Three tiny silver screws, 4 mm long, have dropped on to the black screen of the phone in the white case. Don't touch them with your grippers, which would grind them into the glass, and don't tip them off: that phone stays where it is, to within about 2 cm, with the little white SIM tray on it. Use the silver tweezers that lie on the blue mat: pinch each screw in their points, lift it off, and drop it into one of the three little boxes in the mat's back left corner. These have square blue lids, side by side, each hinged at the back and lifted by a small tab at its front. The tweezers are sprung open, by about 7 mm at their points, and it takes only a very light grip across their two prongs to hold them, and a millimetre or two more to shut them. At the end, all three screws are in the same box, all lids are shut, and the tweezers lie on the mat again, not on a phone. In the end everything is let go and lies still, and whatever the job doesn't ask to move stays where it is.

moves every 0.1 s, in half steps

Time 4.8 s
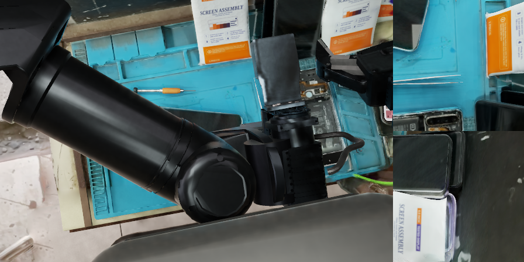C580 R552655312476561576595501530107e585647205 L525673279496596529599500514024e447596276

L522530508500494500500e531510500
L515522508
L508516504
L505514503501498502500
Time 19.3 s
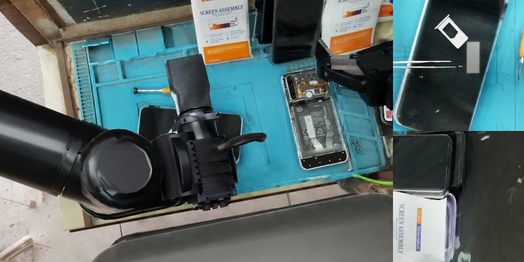C580 R552655312476561576595501530107e585647205 L502678264499600500598501518006e422595268

L506506498
hold
Le503492503
Le501490504
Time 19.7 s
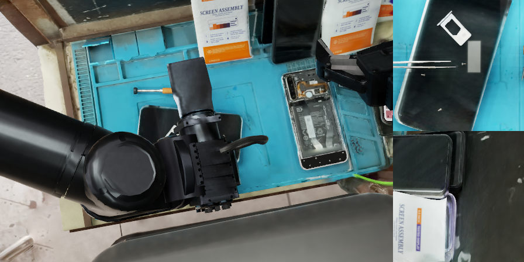C580 R552655312476561576595501530107e585647205 L503679264500600500598500518006e423595269

hold
hold
hold
L499500506
L498500510
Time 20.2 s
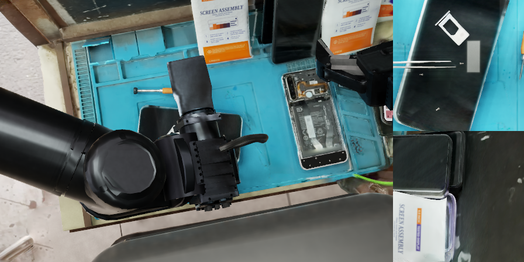C580 R552655312476561576595501530107e585647205 L503679264500600500598500518006e423595269

L496500511
L496502508
L498504504
L498506501
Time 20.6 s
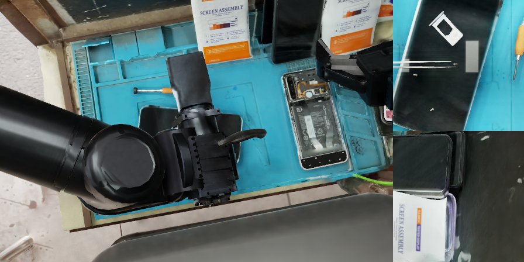C580 R552655312476561576595501530107e585647205 L503679266500600500598500518006e423594269

L500510500
L500508500
L500504500
hold
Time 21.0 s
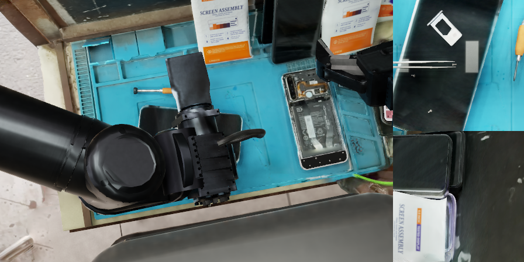C580 R552655312476561576595501530107e585647205 L503680266500600500598500518006e423595269

hold
L500502500499500498495
L500502500499500498495
hold
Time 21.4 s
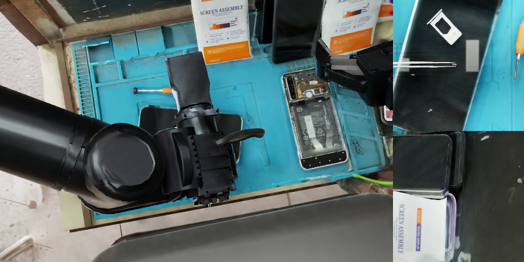C580 R552655312476561576595501530107e585647205 L503680266500600500598500518005e423595269

hold
L499500498
L499496498
L499488498
L500482500
L501486502
